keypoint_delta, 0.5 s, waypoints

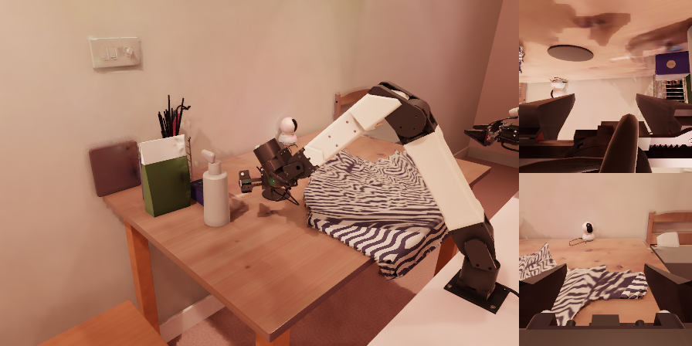R 709 332 1172, -71 5 70, 71 2 71, 88. L 12 423 953, -25 47 85, -96 1 -29, 87. Camera 516, 0 39 92, 100 0 0

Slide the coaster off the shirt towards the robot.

L506501631573556512590553425
